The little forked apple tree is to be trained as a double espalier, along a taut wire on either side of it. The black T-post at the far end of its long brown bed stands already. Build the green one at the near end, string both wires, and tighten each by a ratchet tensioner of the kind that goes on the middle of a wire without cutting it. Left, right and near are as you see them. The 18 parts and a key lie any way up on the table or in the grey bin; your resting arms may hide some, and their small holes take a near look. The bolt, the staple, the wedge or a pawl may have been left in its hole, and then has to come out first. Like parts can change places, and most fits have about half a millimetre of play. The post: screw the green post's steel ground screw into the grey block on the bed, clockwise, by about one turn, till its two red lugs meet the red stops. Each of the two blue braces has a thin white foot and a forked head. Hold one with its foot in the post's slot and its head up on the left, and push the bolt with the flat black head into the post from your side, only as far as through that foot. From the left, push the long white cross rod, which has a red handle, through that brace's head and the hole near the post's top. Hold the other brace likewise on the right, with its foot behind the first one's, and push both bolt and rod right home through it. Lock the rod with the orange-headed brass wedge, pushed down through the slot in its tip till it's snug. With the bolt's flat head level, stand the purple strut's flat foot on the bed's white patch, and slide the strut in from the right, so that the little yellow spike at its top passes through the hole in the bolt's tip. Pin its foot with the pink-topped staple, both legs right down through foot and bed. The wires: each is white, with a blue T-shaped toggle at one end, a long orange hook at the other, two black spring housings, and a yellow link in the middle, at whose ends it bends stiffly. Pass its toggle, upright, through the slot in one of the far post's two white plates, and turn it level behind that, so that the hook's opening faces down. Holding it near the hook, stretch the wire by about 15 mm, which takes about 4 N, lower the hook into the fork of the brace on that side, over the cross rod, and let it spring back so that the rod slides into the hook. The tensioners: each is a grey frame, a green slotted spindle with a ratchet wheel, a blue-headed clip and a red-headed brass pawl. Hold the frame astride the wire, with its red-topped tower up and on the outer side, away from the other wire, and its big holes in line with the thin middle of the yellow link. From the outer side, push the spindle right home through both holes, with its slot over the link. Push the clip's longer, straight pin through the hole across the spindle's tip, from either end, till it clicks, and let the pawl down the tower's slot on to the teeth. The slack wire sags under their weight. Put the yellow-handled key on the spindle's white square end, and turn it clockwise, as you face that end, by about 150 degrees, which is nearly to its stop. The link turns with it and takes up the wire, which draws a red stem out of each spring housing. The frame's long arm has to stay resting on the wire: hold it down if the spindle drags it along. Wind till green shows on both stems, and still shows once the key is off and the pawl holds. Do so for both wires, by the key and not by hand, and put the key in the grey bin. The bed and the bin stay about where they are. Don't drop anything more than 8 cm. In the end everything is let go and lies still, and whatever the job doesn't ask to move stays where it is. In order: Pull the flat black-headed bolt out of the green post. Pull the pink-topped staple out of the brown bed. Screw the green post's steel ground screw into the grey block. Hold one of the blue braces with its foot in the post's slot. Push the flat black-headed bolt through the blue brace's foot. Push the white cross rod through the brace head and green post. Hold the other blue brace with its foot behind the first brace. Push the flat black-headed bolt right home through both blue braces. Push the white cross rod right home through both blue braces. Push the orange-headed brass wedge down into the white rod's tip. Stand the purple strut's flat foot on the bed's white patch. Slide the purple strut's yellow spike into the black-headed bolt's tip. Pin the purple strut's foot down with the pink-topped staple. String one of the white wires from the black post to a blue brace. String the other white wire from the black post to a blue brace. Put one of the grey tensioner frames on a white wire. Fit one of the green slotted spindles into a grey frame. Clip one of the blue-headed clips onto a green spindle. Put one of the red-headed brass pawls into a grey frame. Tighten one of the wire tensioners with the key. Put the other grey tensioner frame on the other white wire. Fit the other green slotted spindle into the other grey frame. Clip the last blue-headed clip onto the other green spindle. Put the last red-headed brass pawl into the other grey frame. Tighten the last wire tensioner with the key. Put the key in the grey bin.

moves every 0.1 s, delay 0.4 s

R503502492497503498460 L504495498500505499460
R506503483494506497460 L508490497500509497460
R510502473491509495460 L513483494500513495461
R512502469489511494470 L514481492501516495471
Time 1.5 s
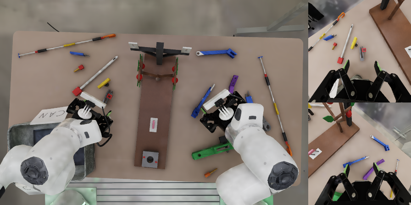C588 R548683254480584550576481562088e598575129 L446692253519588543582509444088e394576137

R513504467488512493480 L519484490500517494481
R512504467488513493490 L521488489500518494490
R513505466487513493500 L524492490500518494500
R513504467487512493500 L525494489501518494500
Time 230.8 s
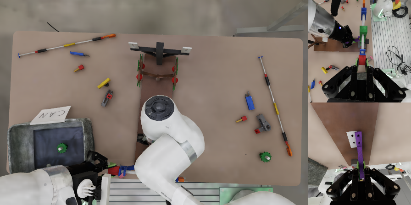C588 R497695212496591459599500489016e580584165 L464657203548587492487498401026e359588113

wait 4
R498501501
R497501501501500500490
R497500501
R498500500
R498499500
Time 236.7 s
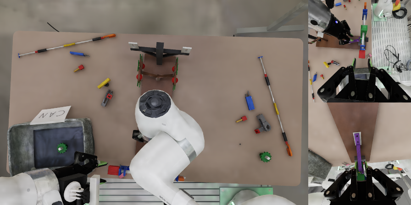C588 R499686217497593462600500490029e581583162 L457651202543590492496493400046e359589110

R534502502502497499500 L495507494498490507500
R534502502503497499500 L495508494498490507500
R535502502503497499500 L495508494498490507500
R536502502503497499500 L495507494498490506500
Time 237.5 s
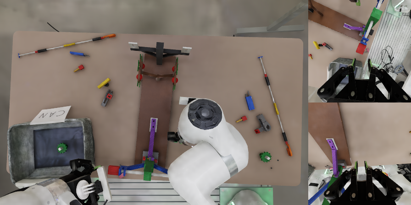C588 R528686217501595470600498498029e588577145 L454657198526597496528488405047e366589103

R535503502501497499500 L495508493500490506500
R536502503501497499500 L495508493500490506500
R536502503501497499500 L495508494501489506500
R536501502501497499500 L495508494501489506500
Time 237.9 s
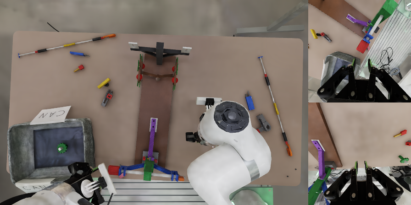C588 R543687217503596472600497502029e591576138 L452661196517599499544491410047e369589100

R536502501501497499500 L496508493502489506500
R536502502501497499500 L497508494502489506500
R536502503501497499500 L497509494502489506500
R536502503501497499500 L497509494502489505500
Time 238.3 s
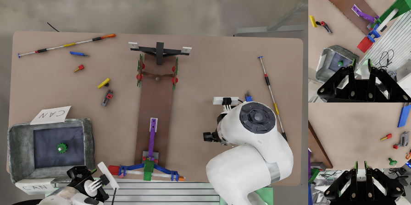C588 R558688218505596474600497506029e593575133 L450664194509600502558496418047e372590097

R536502503500497500500 L497509494503489505500
R536503503500497500500 L498508493504489505500
R536502503500497500500 L499509493504489505500
R536502503500497499500 L499509494504489505500
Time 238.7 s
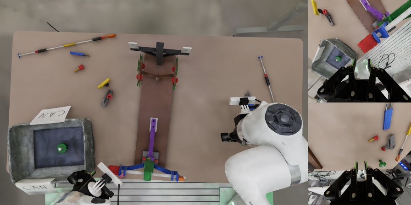C588 R572688218507597475599496511029e594575129 L449668192500600505570503429047e375591094

R536502502500497500500 L500510495504489504500
R536502503500496500500 L501509495505489504500
R536503503500497500500 L502509494505489503500
R536503503500497500500 L502509494505489503500
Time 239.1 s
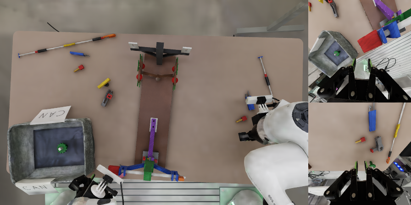C588 R587689219507597475599497515029e596575127 L449671189492599510580512442047e378592091

R536503503500496500500 L502509494506490503500
R536503504499497500500 L503510494506490503500
R536505504499497500500 L504510493507489503500
R536506505499496501500 L504510494507488502500
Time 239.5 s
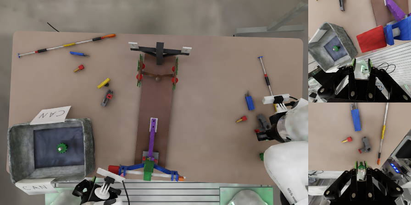C588 R602690219507597475598498519029e597575127 L450674187485598515588520457047e380594088

R530505503500497501500 L503508496506490502500
R524507501 L505510495508489502500
R521511500499498500500 L507512494510486502500
R514515499 L509513492512485501500
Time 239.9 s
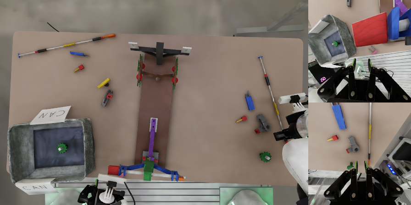C588 R617692220507597475597499524029e598575129 L452678184479595522593527474047e383596084

R507515499 L509512492512485500500
R501507500 L510511494512486499500
L510512493512487499500
L510512494513487498500
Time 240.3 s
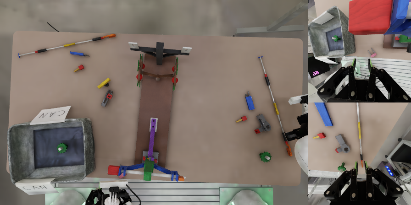C588 R625696219506597475597501526029e600575132 L454683181472591531595531495047e387599080

L509512494514487498500
L510513494514488497500
L510514494513489496500e509517487
L510514495513489494500e506518487
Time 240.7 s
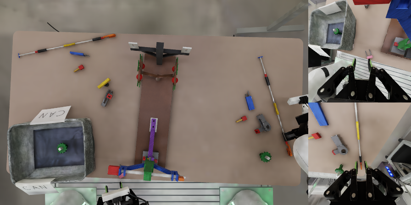C588 R625698219506597475596501527029e600575133 L459687178468585541595526520047e391605075

L509514495513490494500
L505509498508494497500
L502509500505496498500
L502510502504495496500
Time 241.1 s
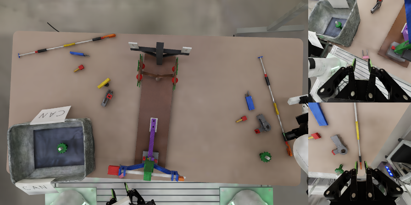C588 R625698219506597475596500527029e600575133 L463692176466579552591513540047e393611070

L502511502505496497500
L500510502505497498500
L499505501502498499500
L498505503
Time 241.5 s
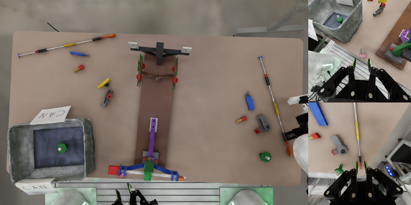C588 R625698219507597475596500527029e600575134 L465696175467575557588503547047e394616066

L496506505
L496508506
L496507505
L498504502
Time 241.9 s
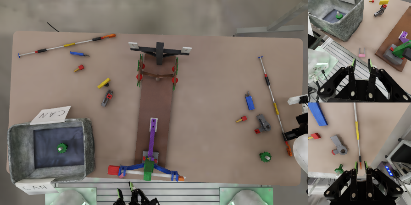C588 R625698219507597475596500527029e600575134 L466698175467573560587499549047e396618065

L498503501
L499502500
L499502501
L499502501
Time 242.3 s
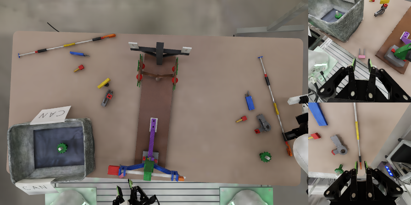C588 R625698219507597475596500527029e600575134 L465700176467573560587499549047e397618065

L498502501
L499502500
hold
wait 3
L497506505
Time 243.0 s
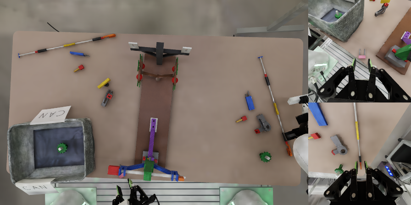C588 R625698219507597475596500527029e600575134 L465700177467573559587500550047e397618066

L494512510
L491518515
L492518515
L495513510
L497509506
L499504502500501500460
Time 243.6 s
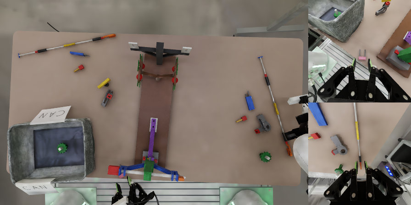C588 R625698219507597475596500527029e600575134 L463704180467573559587500550047e399618066

L499501500500501500460
L499500500500501500460
L499500499500500500465
L499500500500500500469
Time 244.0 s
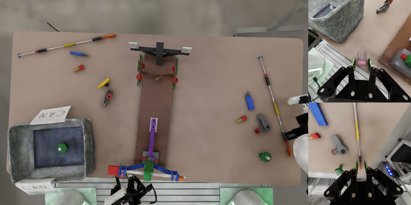C588 R625698219507597475596500527029e600575134 L461708183467573559587500549044e403617067

L499500500500500500469
L499500500500500500469
hold
hold
